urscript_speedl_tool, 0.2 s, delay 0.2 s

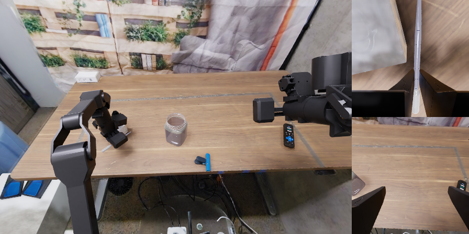R 283 337 360, -5 65 76, 100 -1 7, 86. L -288 601 434, 2 100 -3, 72 -4 -69, 4. Camera 626, -1 72 70, 100 2 0

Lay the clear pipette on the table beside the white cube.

speedl(in_tool([0.000, 0.000, 0.000, 0.00, 0.00, 0.00]), a=5) # right
rq_move(0) # right
speedl(in_tool([0.002, -0.011, 0.015, 0.00, 0.00, 0.10]), a=5) # left
rq_move(255) # left
